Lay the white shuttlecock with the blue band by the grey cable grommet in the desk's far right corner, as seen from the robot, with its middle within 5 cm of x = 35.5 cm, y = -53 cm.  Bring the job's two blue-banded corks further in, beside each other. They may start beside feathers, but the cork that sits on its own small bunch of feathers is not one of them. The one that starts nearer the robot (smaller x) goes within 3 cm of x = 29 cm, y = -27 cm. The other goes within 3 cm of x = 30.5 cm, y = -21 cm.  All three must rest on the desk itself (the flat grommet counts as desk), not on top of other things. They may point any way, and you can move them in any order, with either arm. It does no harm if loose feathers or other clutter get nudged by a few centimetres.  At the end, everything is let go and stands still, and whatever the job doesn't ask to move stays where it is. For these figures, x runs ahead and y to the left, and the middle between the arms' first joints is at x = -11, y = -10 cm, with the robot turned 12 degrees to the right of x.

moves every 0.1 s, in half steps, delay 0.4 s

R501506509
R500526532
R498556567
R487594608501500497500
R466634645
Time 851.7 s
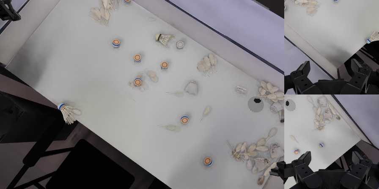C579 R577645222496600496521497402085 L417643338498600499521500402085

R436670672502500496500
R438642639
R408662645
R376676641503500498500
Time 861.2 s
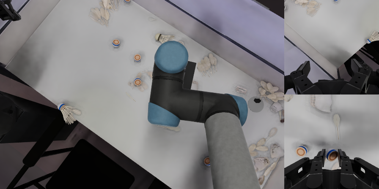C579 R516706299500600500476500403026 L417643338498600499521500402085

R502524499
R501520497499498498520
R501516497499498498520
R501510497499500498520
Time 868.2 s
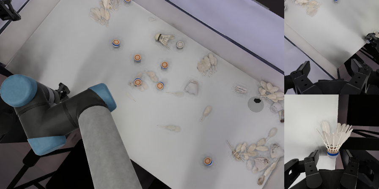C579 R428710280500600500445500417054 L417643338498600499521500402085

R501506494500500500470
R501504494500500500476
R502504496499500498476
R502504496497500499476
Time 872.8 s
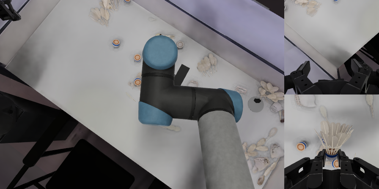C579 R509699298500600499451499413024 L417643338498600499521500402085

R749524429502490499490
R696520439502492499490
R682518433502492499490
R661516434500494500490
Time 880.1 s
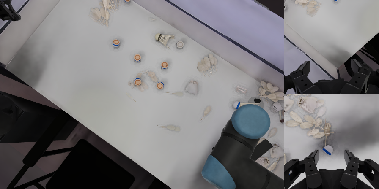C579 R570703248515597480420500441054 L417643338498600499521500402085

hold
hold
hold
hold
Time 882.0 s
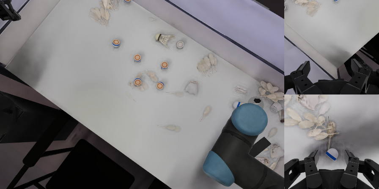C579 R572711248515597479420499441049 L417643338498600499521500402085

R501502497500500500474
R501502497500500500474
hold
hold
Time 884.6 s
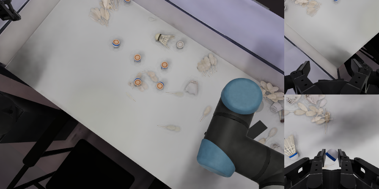C579 R560691258515596479420499441026 L417643338498600499521500402085

hold
R497504502500502500490
R489506512500508500490
R478512527503516501490
R463518545503526501490
R448524562504538502490
R433530575504546502490
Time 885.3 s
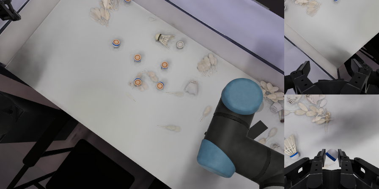C579 R560690258515597479419500441026 L417643338498600499521500402085

R420534584504554502490
R407540590502560503490
R398544592501562502490
R392548591498564501490
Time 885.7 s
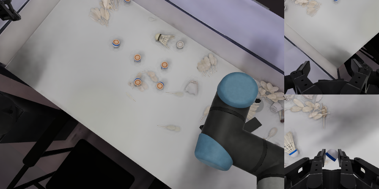C579 R558691262514597479415500447026 L417643338498600499521500402085

R391548585496562501490
R395546577496558501490
R403544564494552499490
R417538552494544499490
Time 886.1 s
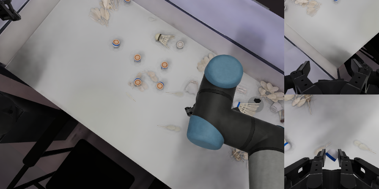C579 R547696273507597478404500471026 L417643338498600499521500402085

R437530539494532499490
R458520524496522501490
R474514515497512499490
R486508507498506501490
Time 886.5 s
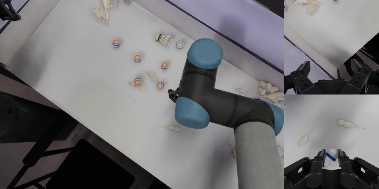C579 R534701282501597476400500495026 L417643338498600499521500402085

R493506505
R497504502
R497504502
hold
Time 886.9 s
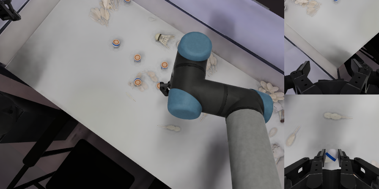C579 R529704286499597474400500505026 L417643338498600499521500402085

hold
R500508500
R500514500
R500520500
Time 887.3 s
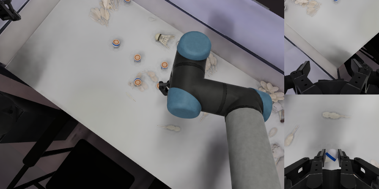C579 R528704286498597474400500506026 L417643338498600499521500402085

R500526500
R501530497
R501530497
R501528497
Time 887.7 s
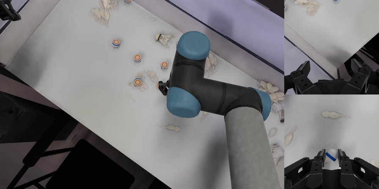C579 R528705286498596474400500506026 L417643338498600499521500402085

R501524497
R501520497500500500520
R501516497500500500520
R501512497500500500520
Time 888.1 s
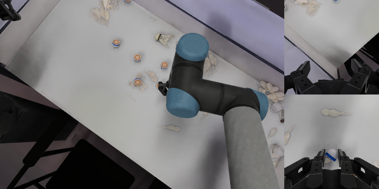C579 R528708287498596474400500506026 L417643338498600499521500402085

R501508497500500500520
R501484497500500500518
R501462497
R503420493500500500539
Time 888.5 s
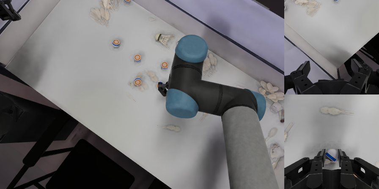C579 R528710287498596474400500506027 L417643338498600499521500402085

R503382491502500499539
R509356474502500499539
R514338457502500499539
R518354444502500499529
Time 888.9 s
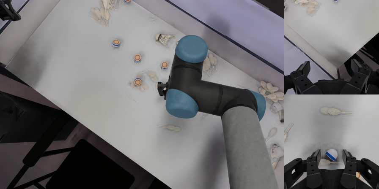C579 R528711286498596474400499506046 L417643338498600499521500402085

R520372438502500499515
R517410450
R514442464
R510466479
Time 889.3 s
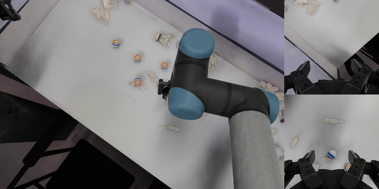C579 R528695284498596473400500506076 L417643338498600499521500402085

R507482488
R504490492
R504494495
R502496496
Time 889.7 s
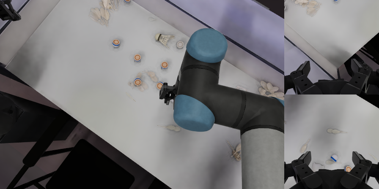C579 R530684278498597474400500507085 L417643338498600499521500402085

R503498498
hold
hold
hold
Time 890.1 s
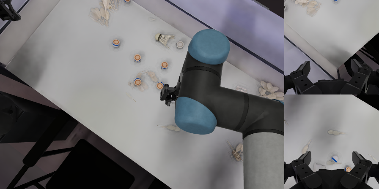C579 R530682277498597474400500506085 L417643338498600499521500402085

hold
hold
hold
hold
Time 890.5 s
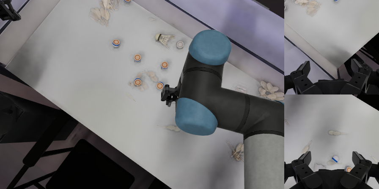C579 R531681277498597474400500506085 L417643338498600499521500402085

hold
hold
hold
hold
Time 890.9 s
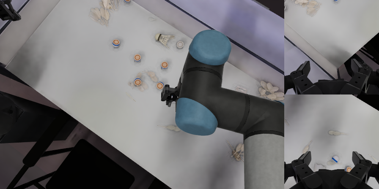C579 R531681277498597474400500506085 L417643338498600499521500402085

hold
hold
hold
hold
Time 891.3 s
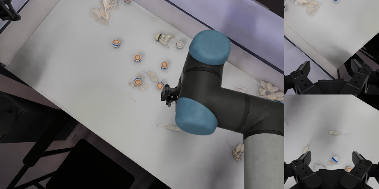C579 R531681277498597474400500506085 L417643338498600499521500402085

done
